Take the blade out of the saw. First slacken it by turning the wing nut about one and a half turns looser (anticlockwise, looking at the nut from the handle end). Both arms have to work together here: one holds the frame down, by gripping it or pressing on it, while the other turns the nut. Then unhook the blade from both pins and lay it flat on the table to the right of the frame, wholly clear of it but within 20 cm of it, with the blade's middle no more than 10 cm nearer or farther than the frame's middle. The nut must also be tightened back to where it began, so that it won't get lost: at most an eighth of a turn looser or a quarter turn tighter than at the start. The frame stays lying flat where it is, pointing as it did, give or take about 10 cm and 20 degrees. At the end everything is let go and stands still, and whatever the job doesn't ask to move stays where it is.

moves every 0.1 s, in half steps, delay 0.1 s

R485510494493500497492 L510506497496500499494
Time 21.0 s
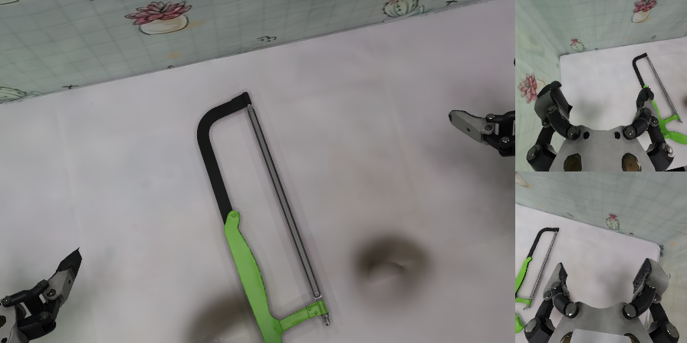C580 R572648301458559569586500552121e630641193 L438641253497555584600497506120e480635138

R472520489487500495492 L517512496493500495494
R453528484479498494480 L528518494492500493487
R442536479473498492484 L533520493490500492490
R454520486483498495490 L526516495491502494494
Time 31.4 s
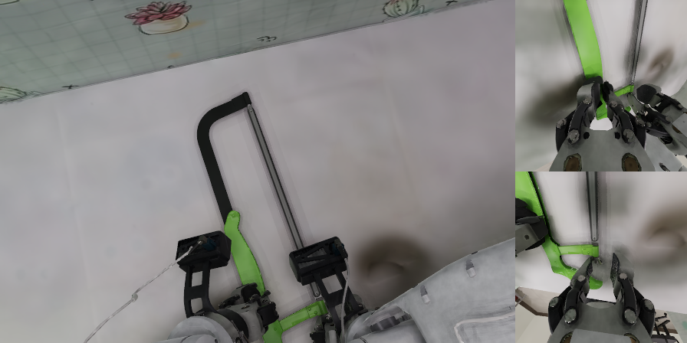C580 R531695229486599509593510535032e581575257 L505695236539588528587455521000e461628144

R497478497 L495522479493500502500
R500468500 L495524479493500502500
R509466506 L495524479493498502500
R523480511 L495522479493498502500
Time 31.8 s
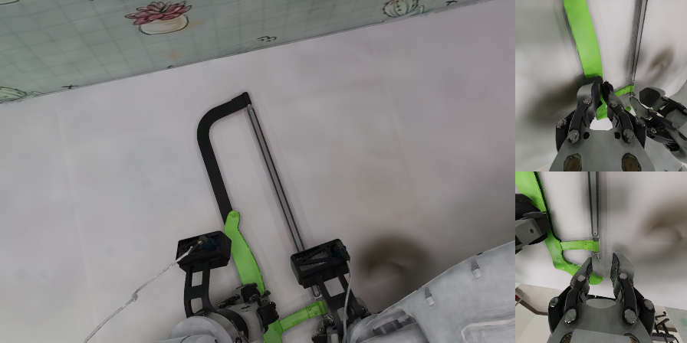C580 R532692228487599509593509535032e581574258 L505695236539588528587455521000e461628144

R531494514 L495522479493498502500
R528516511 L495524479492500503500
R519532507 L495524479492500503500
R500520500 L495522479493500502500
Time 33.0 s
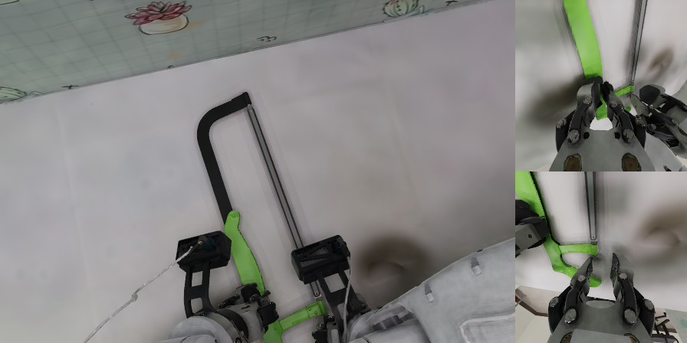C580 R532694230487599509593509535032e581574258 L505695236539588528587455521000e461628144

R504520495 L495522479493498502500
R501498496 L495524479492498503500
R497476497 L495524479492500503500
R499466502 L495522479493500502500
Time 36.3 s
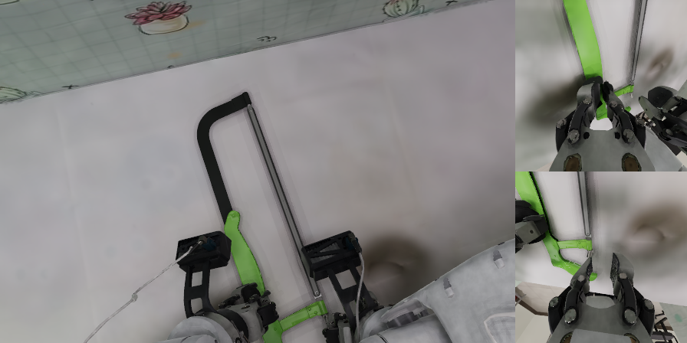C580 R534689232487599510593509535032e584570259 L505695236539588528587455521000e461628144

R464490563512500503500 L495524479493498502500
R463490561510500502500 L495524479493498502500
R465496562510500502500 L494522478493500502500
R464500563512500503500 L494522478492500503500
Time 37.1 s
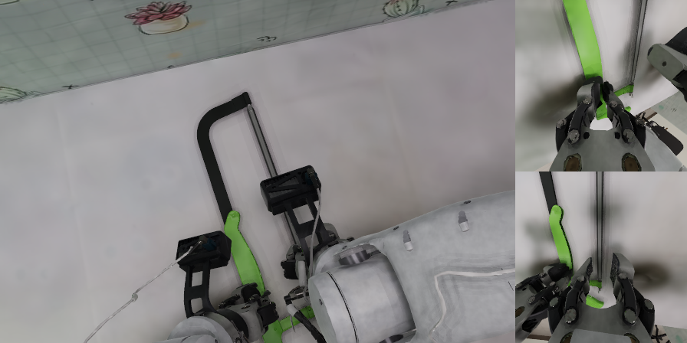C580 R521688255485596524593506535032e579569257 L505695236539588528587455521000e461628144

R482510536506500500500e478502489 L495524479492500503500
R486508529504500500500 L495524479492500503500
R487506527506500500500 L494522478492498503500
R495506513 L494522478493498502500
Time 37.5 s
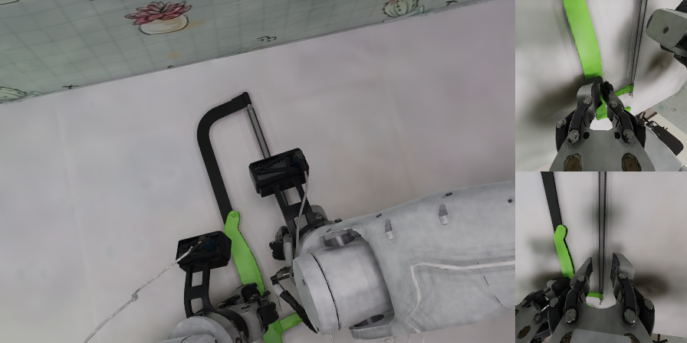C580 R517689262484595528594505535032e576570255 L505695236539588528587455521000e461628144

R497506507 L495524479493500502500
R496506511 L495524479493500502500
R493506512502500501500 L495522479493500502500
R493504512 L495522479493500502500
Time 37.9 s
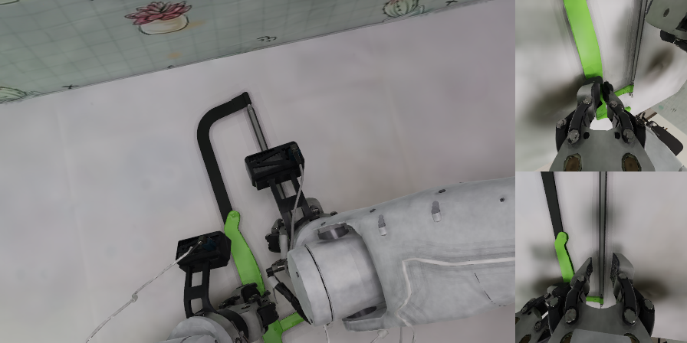C580 R516690264484594529594505535032e575571255 L505695236539588528587455521000e461628144

R494506510503500499500 L495524479493500502500
R494506510 L495524479493500502500
R499504504 L495522479492500503500
L495522479492498503500
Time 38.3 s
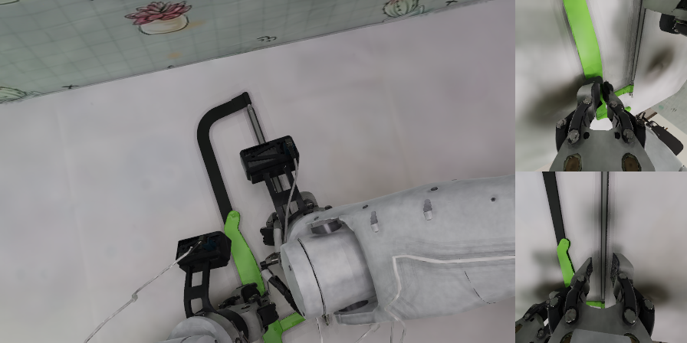C580 R515690267484594531594504534032e574571254 L505695236539588528587455521000e461628144

L495524479493498502500
L495524479493500502500
L495522479493500502500
L495522479493500502500
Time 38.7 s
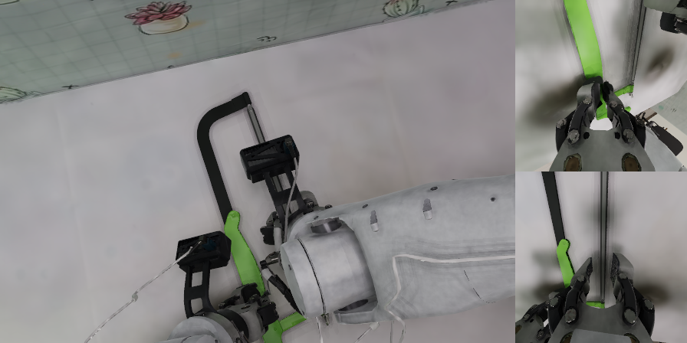C580 R515690267485594531594504534032e574572254 L505695236539588528587455521000e461628144

L495524479493500502500
L495524479493500502500
R501514498502498501500 L495522479493500502500
R503526499 L495522479493500502500
R503528499499500502493 L495524479493500502500
R500520500499500502493 L495524479493498502500
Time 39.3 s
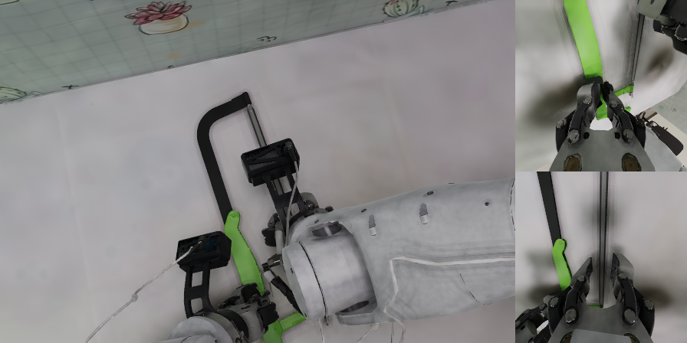C580 R515693267484594531593504535031e574574254 L505695236539588528587455521000e461628144

R500512500500500500493 L495522479493498502500
R501508498 L495522479493498502500
R500504500500500500475 L495524479492500503500
R500502500500500500477 L495524479492500503500
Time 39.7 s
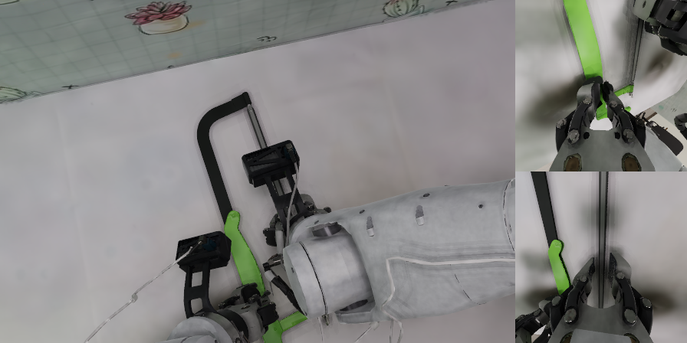C580 R515696267484594531593504536017e573575253 L505695236539588528587455521000e461628144

R500500500500500500489 L495522479493500502500
R500500500500500500490 L495522479493498502500
R500500500500500500490 L495524479493498502500
R500500500500500500490 L495524479493498502500
R500498500 L495522479493500502500
R501496498498500499490 L495522479493500502500
R501494498e509502506 L495524479493500502500
R500494500496500499490e509500506 L495524479493500502500
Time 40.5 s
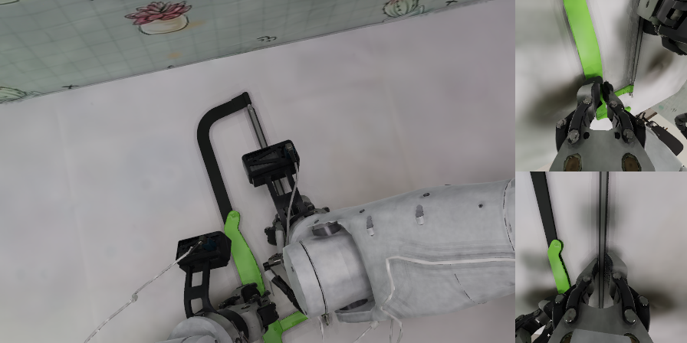C580 R516695267484594531593504536011e574575253 L505695236539588528587455521000e461628144

R497496501 L494522478492498503500
R496494505 L494522478492498503500
R497492503 L495524479493500502500
R499488504503500503490 L495524479493500502500
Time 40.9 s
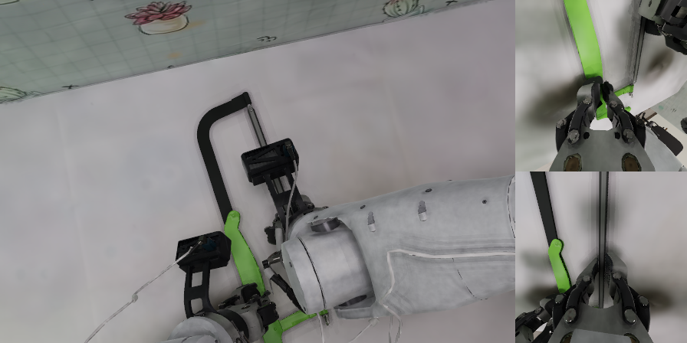C580 R516695267485594529593504536011e574575254 L505695236539588528587455521000e461628144

R497480503 L495524479493500502500
R497474501 L495522479493498502500
R497478503 L495522479493498502500
R499490504 L495524479493500502500
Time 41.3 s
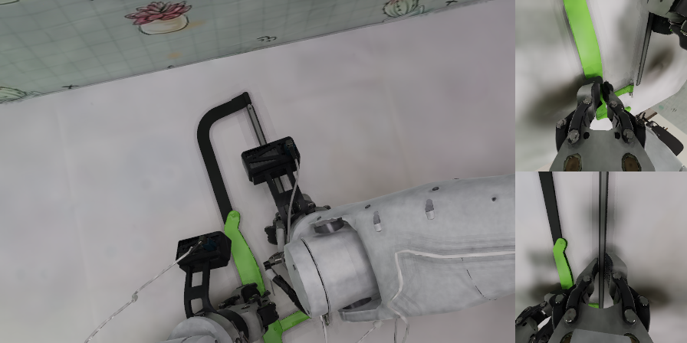C580 R515692267484594530593505536011e575573255 L505695236539588528587455521000e461628144

R499496502 L495524479492500503500
L495522479492500503500
L495522479493498502500
L495524479493498502500
L495524479493500502500
L495522479493500502500
L495522479493500502500
L495524479493498502500
R522494500 L495524479493498502500
R540488501503500499490 L494522478492500503500
R559488502 L495522479492500503500
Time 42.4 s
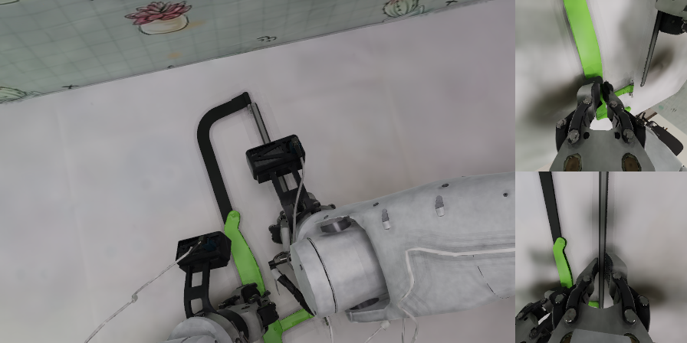C580 R518690267484594531593505536011e578571256 L505695236539588528587455521000e461628144

R571494500 L495524479493500502500
R568498501 L495524479493500502500
R566500500 L495522479493498502500
R571500500 L494522478493498502500
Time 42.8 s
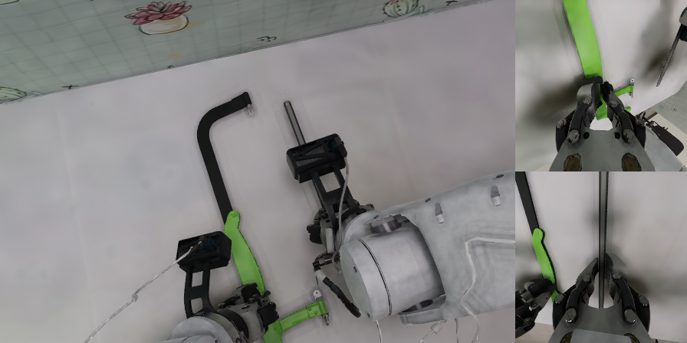C580 R531688267484594531593504536011e586567260 L505695236539588528587455520000e461628144

R577502500 L494524478493498502500
R549502500e541498512 L495524479492500503500
R540510501e535508509 L495522479492500503500
R539516498 L494522478492500503500
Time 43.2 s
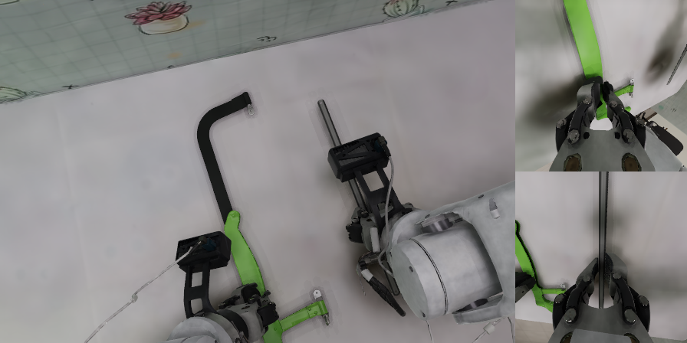C580 R542688268484593532593504536011e594565262 L505695236539588528587455521000e461628144

R543518493 L494524478493500502500
R538514496 L495524479493498502500
R529512496 L495522479493498502500
R518516498 L494522478492498503500
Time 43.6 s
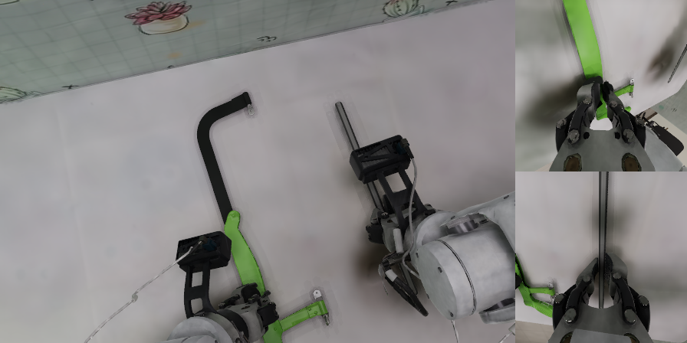C580 R549691267484593532593504536011e598566263 L505695236539588528587455520000e461628144

R507518498 L495524479492500503500
R503520499 L495524479493500502500
R501520498 L495522479493500502500
R503518499 L495522479493500502500
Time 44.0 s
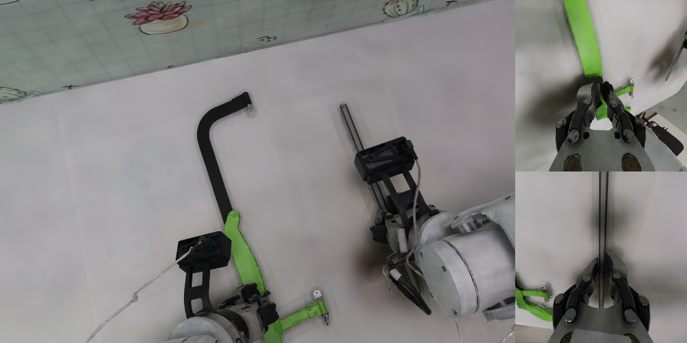C580 R551694267484593532593504536011e599568263 L505695236539588528587455521000e461628144

R503518497 L495524479493500502500
R503514499 L495524479493500502500
R501508496500498500514e506510500 L495522479491498501500
R501504498500498500513e508508501 L495522479491498501500
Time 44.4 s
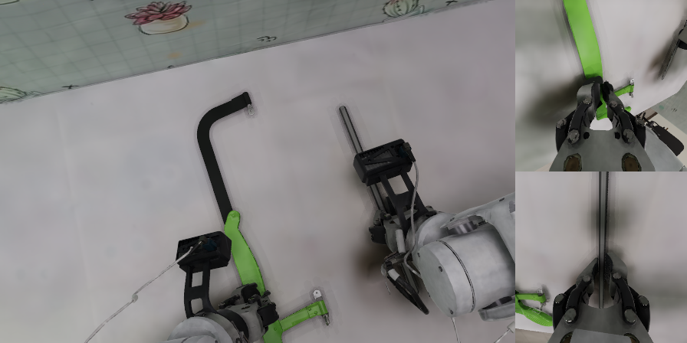C580 R551696267484593532593504536011e598570263 L505695236539588528587455521000e461628144

R501504496499500502510 L495524479493500502500
R500502496 L495524479493500502500
R500502496 L495522479492500503500
L495522479492498503500
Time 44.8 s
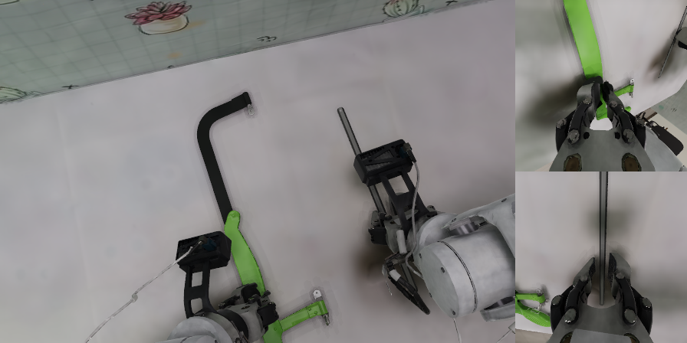C580 R551696267483593532593505536022e599571264 L505695236539588528587455521000e461628144

L495524479493498502500
L495524479493500502500
L495522479493500502500
L495522479493500502500
L495524479493500502500
L495524479493500502500
L495522479493500502500
L495522479493500502500
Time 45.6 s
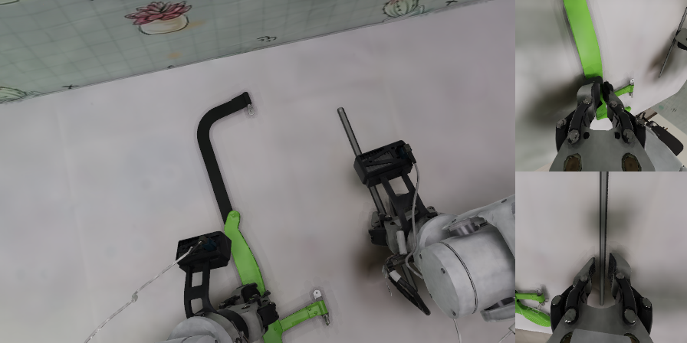C580 R551696267483593532593505536022e600570264 L505695236539588528587455521000e461628144

L495524479493500502500
R500480500500500500505 L495524479493498502500
R500460500500500500505 L495522479493498502500
R486456480496500499507 L495522479492498503500
R473464455490500498500 L495524479492500503500
R471474454488498497500 L495524479493500502500
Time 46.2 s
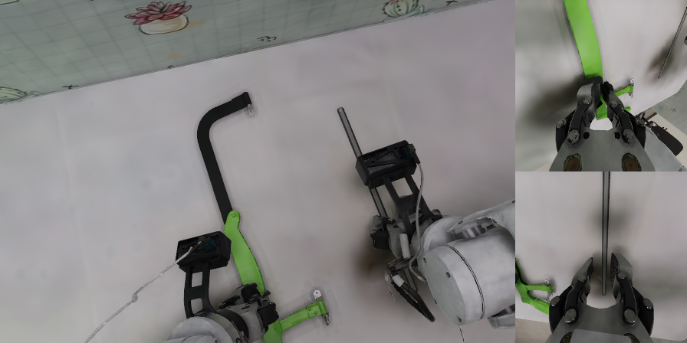C580 R550690264484594529593505536029e600567264 L505695236538588528587455521000e461628144

R471482454490498498500 L495522479493500502500
R468490445487500499500e484506498 L495522479493500502500
R463494434486500499500 L495524479493500502500
R464498432486498497500 L495524479493500502500
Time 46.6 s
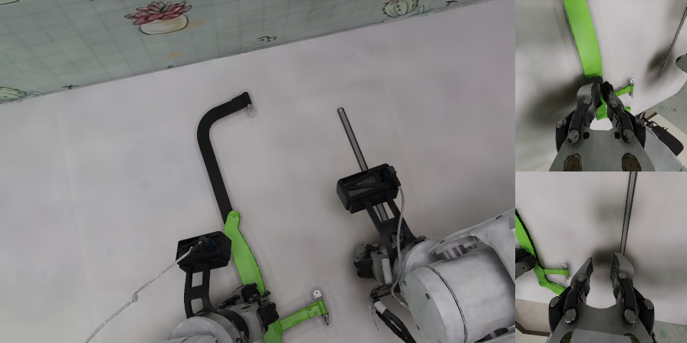C580 R544687253485597521593507535031e597566263 L505695236538588528587455521000e461628144

R463498434486498497500 L495522479493500502500
R466500437487500499500 L495522479493498502500
R479500462494500500500 L495524479493498502500
R484504470496498499500e469500490 L495524479493500502500
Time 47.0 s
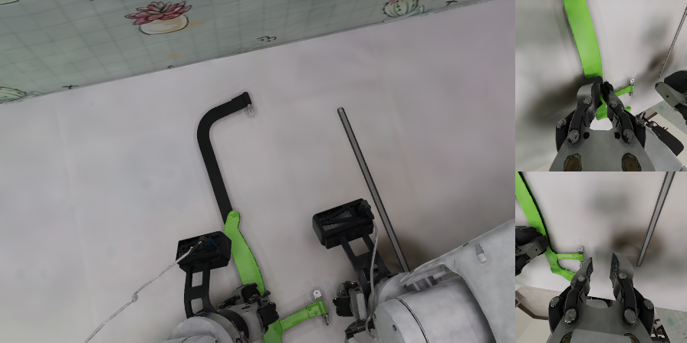C580 R537687240486598512593509535031e592569262 L505695236539588528587455521000e461628144

R482506469e464500488 L495522479493500502500
R484506470498500499500 L495522479493500502500
R486506475 L495524479493498502500
R487506478 L495524479493498502500
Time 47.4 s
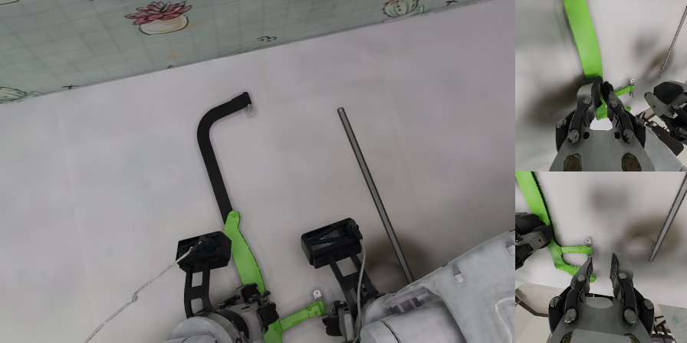C580 R534688234486599510593509535031e587570260 L505695236539588528587455521000e461628144

R492502486498500499500 L495522479493500502500
R494502489e481492493 L495522479492500503500
R494504489e478492491 L495524479492500503500
R495504491 L495524479493500502500
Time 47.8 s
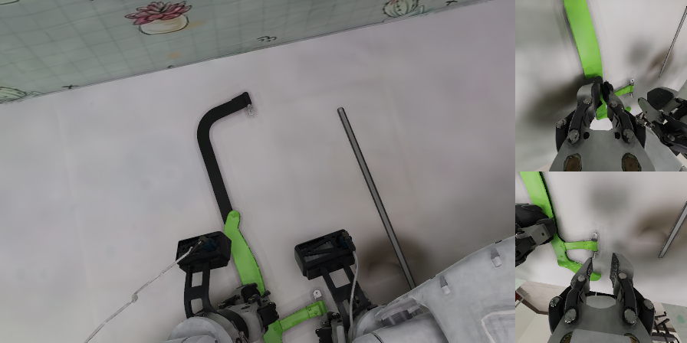C580 R532688230486599509593510534031e584571259 L505695236539588528587455521000e461628144

R496504494 L495522479493498502500
R495506490 L495522479493498502500
R495504490 L495524479493498502500
R496502494 L495524479493500502500
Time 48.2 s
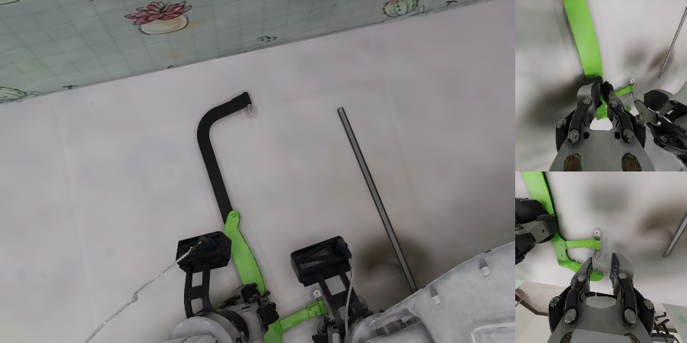C580 R531689229486599509593510535031e581571258 L505695236539588528587455521000e461628144

L495522479493500502500
L495522479493500502500
L495524479493500502500
L494524478493500502500
L494522478491498501500
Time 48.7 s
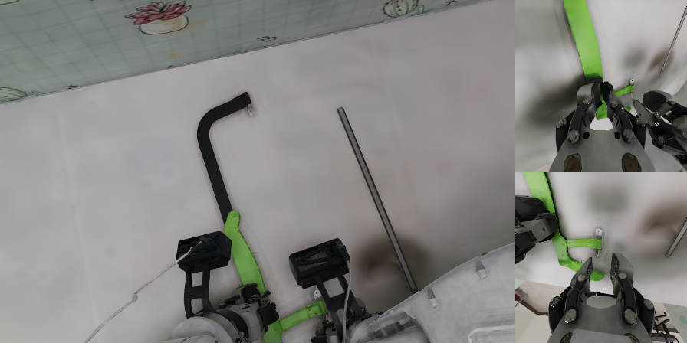C580 R531689228486599509593510535031e581571258 L505695236539588528587455520000e461628144

L495522479490498503500
L495524479492498503500
L495524479493500502500
L495522479493500502500
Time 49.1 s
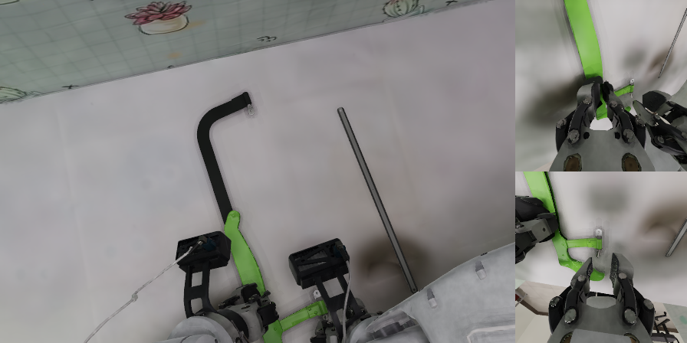C580 R531689228486599509593510535031e581571258 L505695236539588528587455521000e461628144

L495522479493500502500
R496508499 L495524479493500502500
R490518498 L495524479493500502500
R498522499 L495522479493500502500
R510522502 L495522479493500502500
R520508508 L495524479493500502500
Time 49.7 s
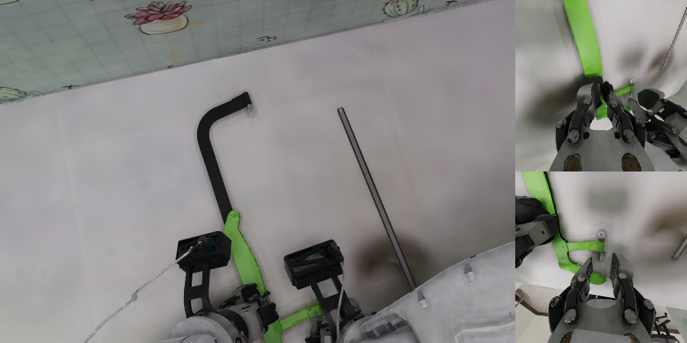C580 R530692228486599509593510535031e580573257 L505695236539588528587455521000e461628144

R525494512 L495524479493498502500
R526496515 L495522479493498502500
R525504514 L495522479492498503500
R520514510 L495524479492500503500
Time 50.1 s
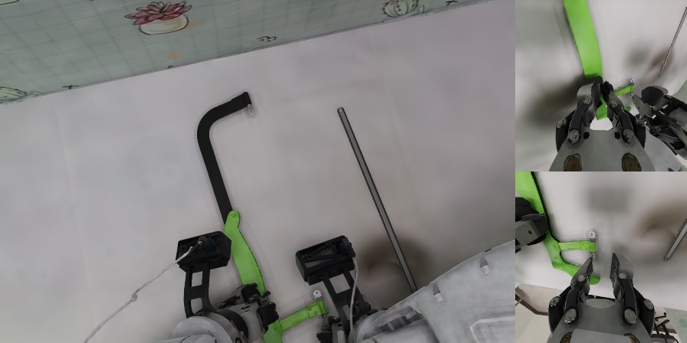C580 R533692230486599509593510535031e582573258 L505695236539588528587455521000e461628144

R515518506 L495524479493500502500
R507518498 L495522479493500502500
R500518494 L495522479493500502500
R501498496 L495524479493500502500
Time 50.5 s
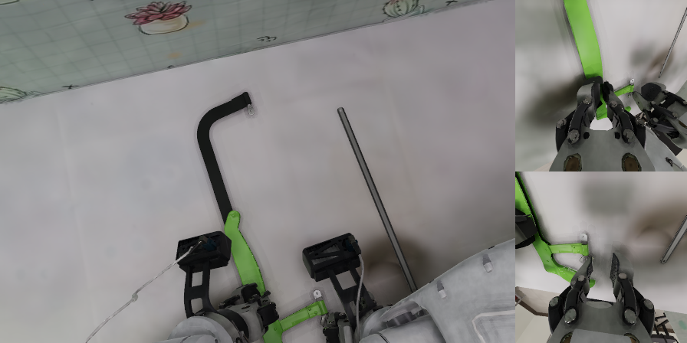C580 R535695230486599509593510535032e583574259 L505695236539588528587455521000e461628144

R508480501 L495524479493500502500
R495468502 L495522479493500502500
R478466500 L495522479493498502500
R468480494 L495524479493498502500
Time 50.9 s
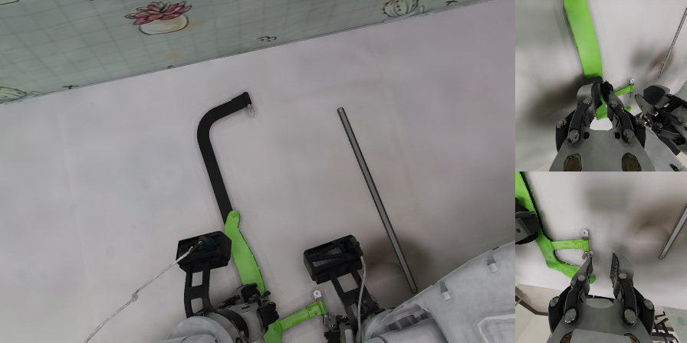C580 R535692230487599509593509534031e583573258 L505695236539588528587455521000e461628144

R463496490 L495524479493500502500
R475522492 L495522479493500502500
R487540495 L495522479493500502500
R508524501 L495524479493498502500
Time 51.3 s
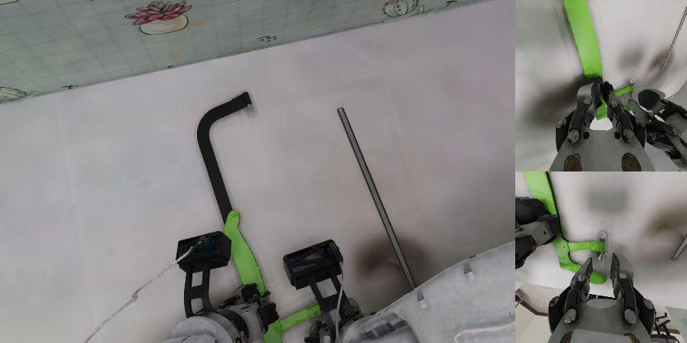C580 R529693228486599509593510535031e580573257 L505695236539588528587455521000e461628144

R519498505 L495524479493498502500
R522486511 L495522479493500502500
R521484517 L495522479492500503500
R524494516 L495524479492500503500
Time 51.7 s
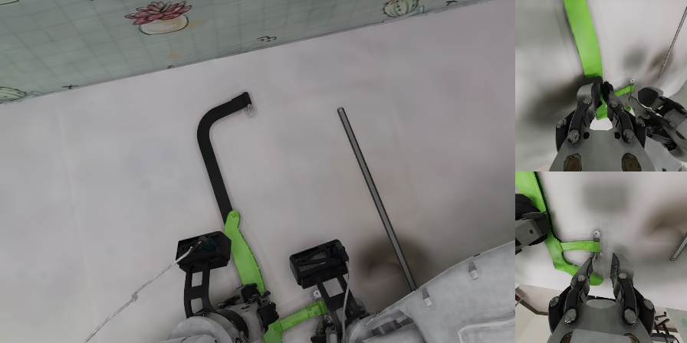C580 R532693229486599509593510535031e581574258 L505695236539588528587455521000e461628144

R526504515 L495524479493500502500
R520514508 L494522478493498502500
R515518506 L494522478493498502500
R507518498 L494524478493500502500
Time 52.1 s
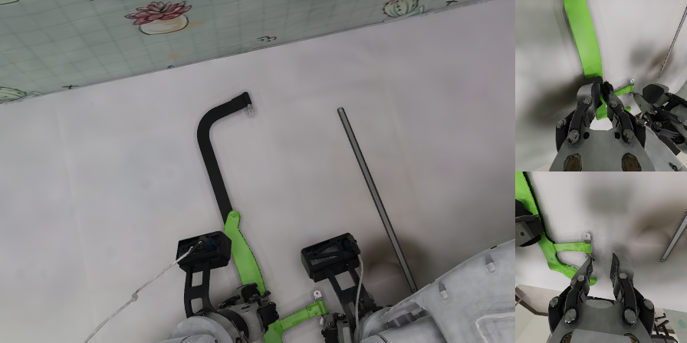C580 R535694231486599509593510535032e583573259 L505695236539588528587455521000e461628144

R500518494 L495524479492500503500
R501498496 L494524478492498503500
R508480501 L494522478493498502500
R495470502 L495522479493500502500
